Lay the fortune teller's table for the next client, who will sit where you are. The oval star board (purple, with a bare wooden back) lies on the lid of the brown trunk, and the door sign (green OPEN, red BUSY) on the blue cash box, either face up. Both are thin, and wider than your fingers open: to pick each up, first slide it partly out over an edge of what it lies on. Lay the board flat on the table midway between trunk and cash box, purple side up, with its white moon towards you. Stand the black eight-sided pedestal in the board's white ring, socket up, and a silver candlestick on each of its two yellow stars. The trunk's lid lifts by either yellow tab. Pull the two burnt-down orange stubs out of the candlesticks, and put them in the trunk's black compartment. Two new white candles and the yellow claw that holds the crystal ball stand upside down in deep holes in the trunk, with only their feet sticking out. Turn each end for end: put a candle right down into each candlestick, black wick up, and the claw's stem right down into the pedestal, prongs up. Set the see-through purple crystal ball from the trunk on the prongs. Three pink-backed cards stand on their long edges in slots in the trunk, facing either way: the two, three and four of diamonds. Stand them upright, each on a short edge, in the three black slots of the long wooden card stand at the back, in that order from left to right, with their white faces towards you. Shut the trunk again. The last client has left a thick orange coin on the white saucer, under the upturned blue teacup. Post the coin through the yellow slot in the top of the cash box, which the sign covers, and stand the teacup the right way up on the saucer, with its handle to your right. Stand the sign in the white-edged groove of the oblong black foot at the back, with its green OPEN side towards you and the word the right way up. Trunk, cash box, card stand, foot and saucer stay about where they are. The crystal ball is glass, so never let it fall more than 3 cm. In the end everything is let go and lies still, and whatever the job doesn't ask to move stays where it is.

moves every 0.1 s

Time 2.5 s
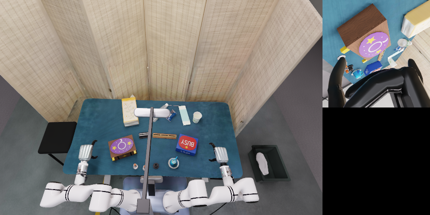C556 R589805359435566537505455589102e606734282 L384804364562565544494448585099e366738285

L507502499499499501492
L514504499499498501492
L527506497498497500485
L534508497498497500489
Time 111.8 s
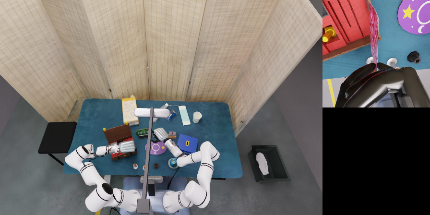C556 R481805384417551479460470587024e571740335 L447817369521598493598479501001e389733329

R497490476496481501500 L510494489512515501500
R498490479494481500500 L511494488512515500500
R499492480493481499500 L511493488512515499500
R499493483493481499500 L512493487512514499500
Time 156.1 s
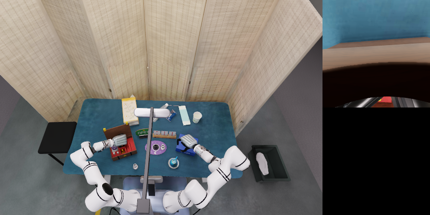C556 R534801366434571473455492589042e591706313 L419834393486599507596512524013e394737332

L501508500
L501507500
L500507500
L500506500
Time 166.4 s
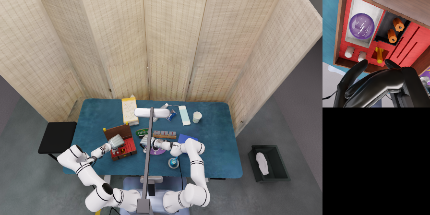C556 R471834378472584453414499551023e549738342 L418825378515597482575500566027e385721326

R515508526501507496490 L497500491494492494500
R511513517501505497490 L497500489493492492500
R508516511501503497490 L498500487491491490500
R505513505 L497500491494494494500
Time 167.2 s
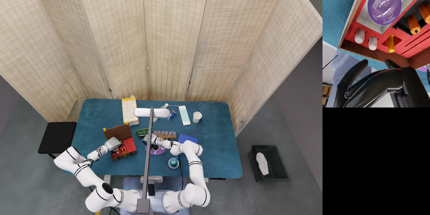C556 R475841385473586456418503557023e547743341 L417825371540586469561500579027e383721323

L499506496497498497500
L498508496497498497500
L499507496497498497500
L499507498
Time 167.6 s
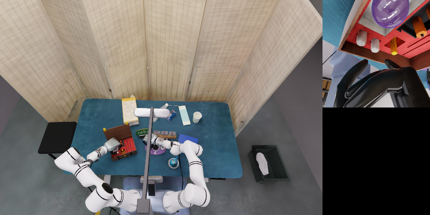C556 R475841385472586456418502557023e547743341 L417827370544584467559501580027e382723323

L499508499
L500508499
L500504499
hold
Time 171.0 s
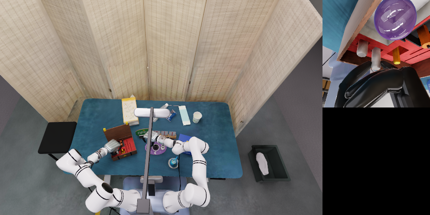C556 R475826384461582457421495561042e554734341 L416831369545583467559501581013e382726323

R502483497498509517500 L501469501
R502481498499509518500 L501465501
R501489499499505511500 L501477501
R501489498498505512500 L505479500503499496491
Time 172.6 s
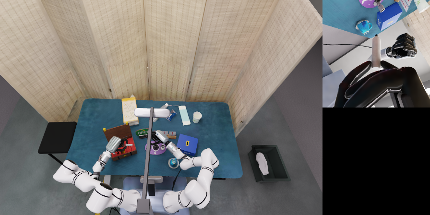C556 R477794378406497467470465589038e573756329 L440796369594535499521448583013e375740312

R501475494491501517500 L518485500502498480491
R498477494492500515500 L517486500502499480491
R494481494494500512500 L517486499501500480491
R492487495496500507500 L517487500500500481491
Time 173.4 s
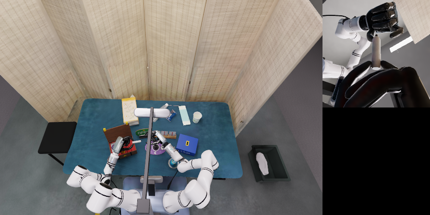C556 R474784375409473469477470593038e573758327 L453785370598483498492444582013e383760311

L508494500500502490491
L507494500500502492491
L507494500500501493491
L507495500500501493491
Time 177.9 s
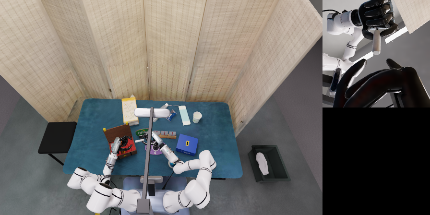C556 R467783372408475471478471593013e570759328 L448783369597476498487444582032e383760308

R503512504500501488493 L485516502500495518500
R504517506500501484493 L486517503499495519500
R505518508502501482493 L486518503498496519495
R504518507503500482493 L486518503497496520495
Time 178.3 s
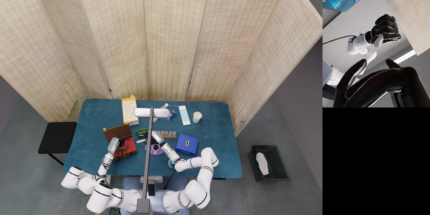C556 R469791375404498472473474593013e572753330 L443790370600504505498443582029e378753308

R504517506503499482493 L487519502497497520500
R504517506504498482493 L488519502497498519500
R503515505506498482493 L488520503496499519500
R503515505506497482493 L488520503496500519500
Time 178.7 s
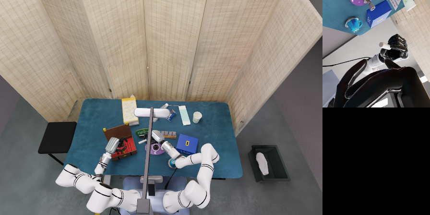C556 R470798378408525471464475590013e571745334 L437798371595532507511448584028e375745309

R503514504506496483493 L489521503496501520495
R503514505507496482493 L490521503495501520495
R502513504507495483493 L490521502494502519500
R502512503507494483493 L489521502494503519500
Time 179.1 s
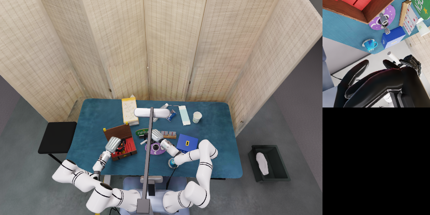C556 R472804379419551469453476585013e567737337 L433806372582558502526459587022e375736312

R503512504508493483493 L489522502494503519500
R503511505508493484493 L490522503493503518500
R503511505508493484493 L491522502493504518500
R503511504508492484493 L491522502493505519500
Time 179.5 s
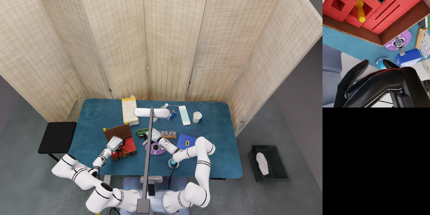C556 R473809381437571469439479576013e561731340 L429816373563577492540476589022e377729317

R502510504508491484493 L491523502492506518500
R502510504509491484493 L491523502492506517500
R502509504509491485493 L492524502493505514500
R502510504508490485493 L494525501495503510500
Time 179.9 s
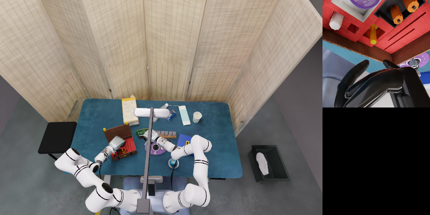C556 R474813383458587472426485565013e555726341 L425825374544587480549494587022e382724323

R502505503505494491493 L497516500497502506500
R501505502505493491493 L500511499
R503508503507491488493 L500510501
R502508504508489486493 L500508499
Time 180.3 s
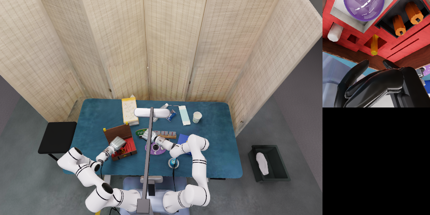C556 R475816384475594477417492555013e550723342 L425829375541589478551498586022e383726324

R502509503507488486493 L500504498
R501510502505491490493 L499502499
R501510501504494494493 L499502499
R500509500502496495493 L499501499
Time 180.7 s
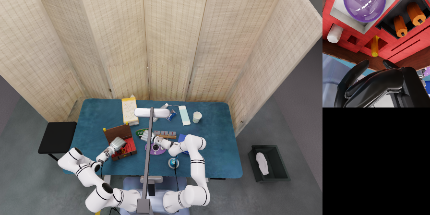C556 R476820385490598481411499546013e547722342 L425830375541588478551498586022e383727324

R500507500502497496493
R499506500502498498493
R500508500
R500507501
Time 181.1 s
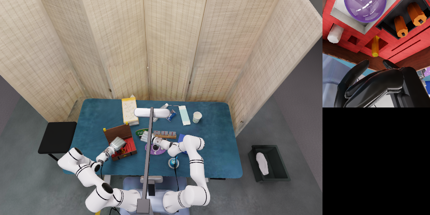C556 R476823385493598483410501543013e545724342 L425830374541588478551498586022e383727324

R501504500
hold
hold
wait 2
R500502501
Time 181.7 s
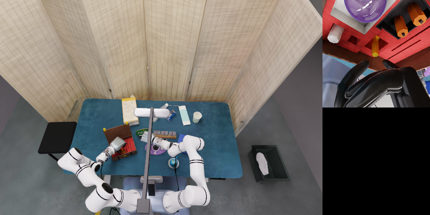C556 R476824385493598483410501544013e545725343 L425830374541588478551498586022e383727324

R499504501
R499505500499500500493
R498505500
R499505500
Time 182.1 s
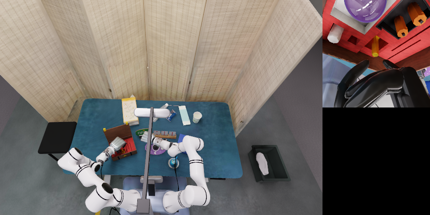C556 R476826386493598483410501543013e545726343 L425830374541588478551498586022e383727324

R499504499
R499504500
R499504501
R499506500
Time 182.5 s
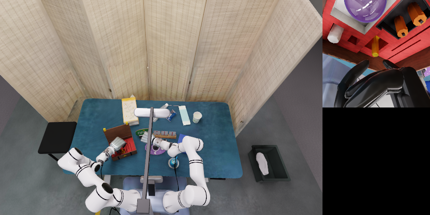C556 R476828386493598483410501543013e545728343 L425830374541588478551498586022e383727324

R499507500
R500507500
R500507500
R500507500
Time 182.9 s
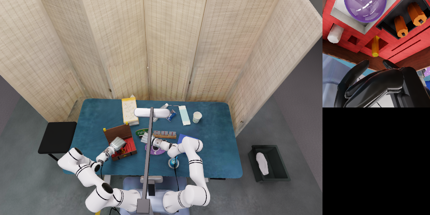C556 R475830386493598482410501543013e544731343 L425830374541588478551498586022e383727324

R500506500
R500503500
hold
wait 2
R500500500500500501535
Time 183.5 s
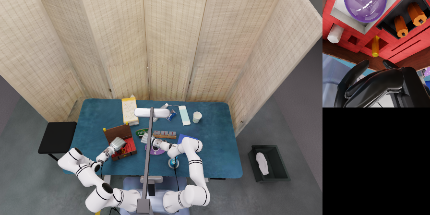C556 R475831386493598482410501543014e544732343 L425830374541588478551498586022e383727324

R500500500500500501535
R500501500500500500522
R499500500500500500506
hold
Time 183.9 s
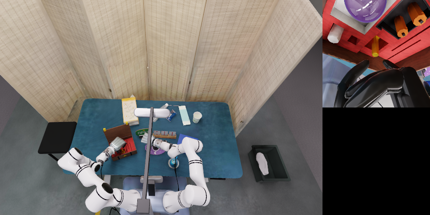C556 R476832386492598482410501544035e545732343 L425830374541588478551498586022e383727324

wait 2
R500495501 L500502499
R500490502 L500504499
R500484502 L500506499
R500483501 L500506500
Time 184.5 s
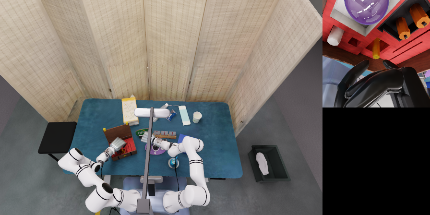C556 R476827386492598483410501543035e545729343 L425831374541588478551498586022e383728324

R500485502 L500505500
R501488502 L500504500
R500492500 L500503500
R500493500 L500504501
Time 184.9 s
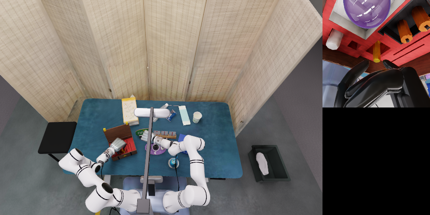C556 R476823387492598483410501543035e546725342 L425833374541588478551498586022e383730324

R500493499 L500505501
R500492500 L500506500
R499494500 L501505500
R499497500 L501505500
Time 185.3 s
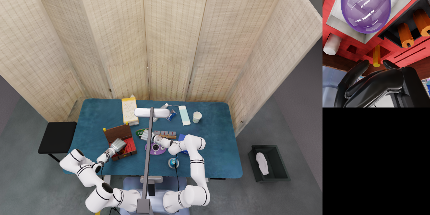C556 R476821387492598483410501543035e546723342 L425835374541588478551498586022e384732324

L500504500
L500503501500500500481
L500501501500500500481
L500500500500500500493
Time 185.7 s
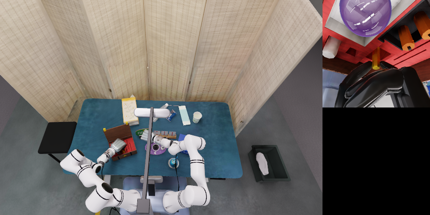C556 R476821387492598483410501543035e546723342 L425836374541588478551498586011e384732324

L501500500500500500493
L501500500500500500493
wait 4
L500496500
L500492500
L500483501
L500477502
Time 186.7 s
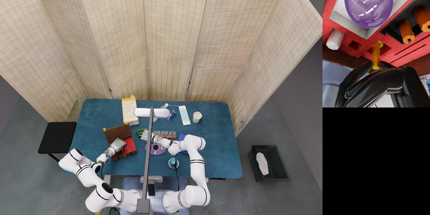C556 R476821387492598483410501543035e546723342 L425832373541588477550499586011e383728324

R501498500499501503500 L500468502
R501496499499502505500 L500463502
R502498500500502503500 L500475503
R501495500499503508500 L504477503503499496494
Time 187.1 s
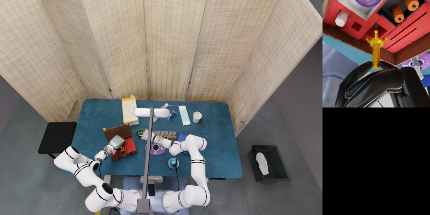C556 R476819386486597481411496546035e549724342 L426821374542588478550498586011e382719323

R502491500498505514500 L509471501504498493494
R505489499497507517500 L515469503507496488494
R504489498496507518500 L519474503508494484494
R504488498495507518505 L520480500507494482494
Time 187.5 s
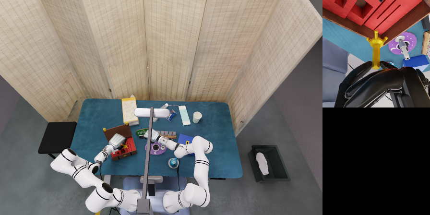C556 R477815386461589478419479555036e559730341 L432810375558581489543481588011e380720319

R504489498495506518505 L521480501506495482494
R504488499495506518505 L520481502504495481494
R504489499495505517500 L520482501504495480494
R504488500495505518500 L517484501503495481494
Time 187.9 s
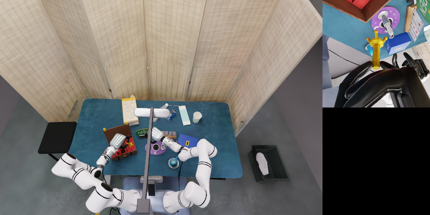C556 R478809385438574474431464563038e566737338 L440803375578562498530466589011e377728317

R504488500495505518500 L516484502502495481494
R504489499494504517500 L515484502501496481494
R504488499493504517500 L515485502500497481494
R504488499493504517505 L514486502500498481494
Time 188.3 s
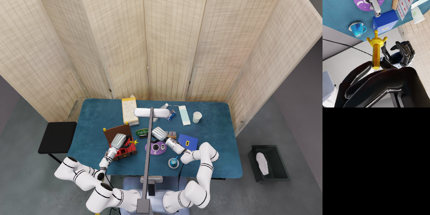C556 R479804384420552471446456572038e570744335 L447796375592538502514460590011e377737315

R504488498493503518505 L514486502500498480494
R504488498493502518505 L513487501499498481494
R504488498492502517500 L513487501499499481494
R504488498492502517500 L513487502498500481494
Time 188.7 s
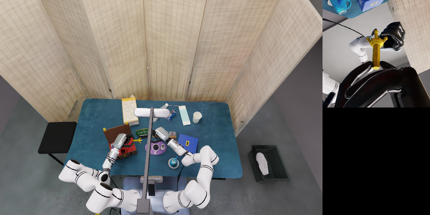C556 R480799383408526469460454579040e571751332 L453791376599510503501459591011e378745314

R504488499492502517500 L513488502498500481494
R504488499492501517500 L512488501498501481494
R504487498492501517500 L511488501497501481494
R504488498492500517500 L511489502497502482494
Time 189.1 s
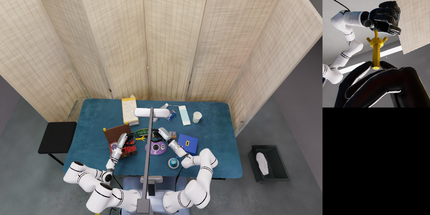C556 R481793383405497468473456586041e571757329 L458786376598482502492465593011e381752314

R503488498491500517500 L511489501497502481494
R503488498492500516500 L511490501497503482494
R504487498492499517500 L512489501496504482494
R505487498492499517500 L511490502496504482494
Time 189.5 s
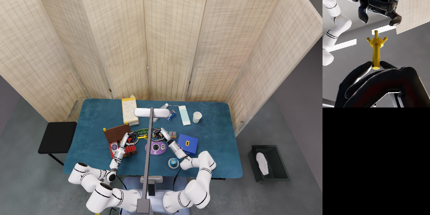C556 R483787382410470469481463591041e569762327 L462782377590456499487473595011e385758314

R504487498492499517500 L512490501496505482494
R500487497493499514500 L511491501497505483494
R496487496494499511500 L511491501497505484494
R495490496496499507500 L508493500498503489494
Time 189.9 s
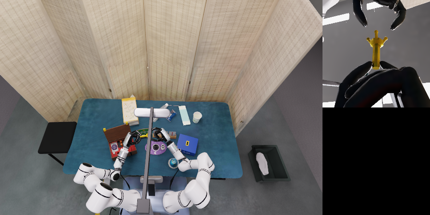C556 R482782381418451472486469594041e568764326 L466778377576435497488481598011e389762315

R495494498499500503500 L506496500499502494494
R496496499 L503497501499502496494
R497498499 L502498501
hold
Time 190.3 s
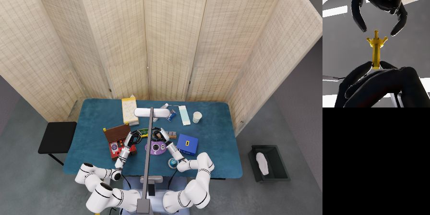C556 R481780380419449472487470594041e568765326 L467777377573432496489483598011e390763315

hold
hold
R498500499499499500500
R495500499498497501500
R490497498498496501500
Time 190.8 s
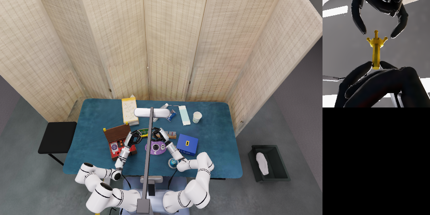C556 R480780380420448471485471595041e567764327 L467777377573432496489483598011e390763315

R488496497499497500500
R491496497
R491494498
R488492496
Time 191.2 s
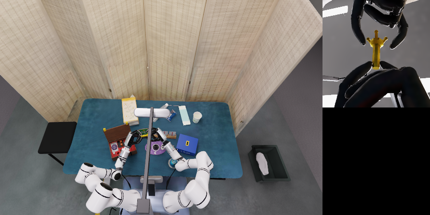C556 R475778379420448470483472594041e566763328 L467777377573432496489483598011e390763316

R489492496
R493495498
R497498500500500500460
R499499499500500500460
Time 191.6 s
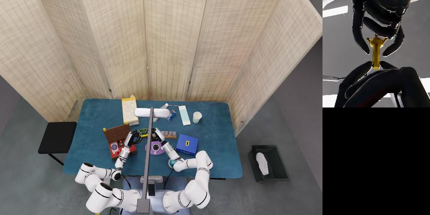C556 R472776378421447470483472594017e566763328 L467777377573432496489483598011e390763316

R500500500500500500482
R500500500500500500495
R500500500500500500495
R500500500500500500495
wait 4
L500500500500500500530
L500500500500500500530
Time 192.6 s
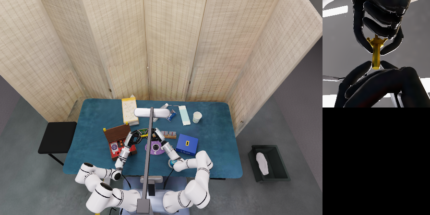C556 R472776378421447470483472594011e566763328 L467777377573432496489483598020e390763316

L500500499500500500519
L500500500500500500505
hold
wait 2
L494502499500500500495
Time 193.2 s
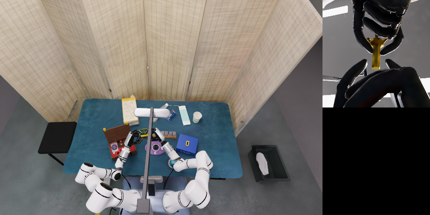C556 R472776378421447470483472594011e566763328 L467777377573431496490483598029e390763315

L488504499500500500495
L477508498501498504500
L471510498501497508500
R502505501499500497495 L470512498500496513500
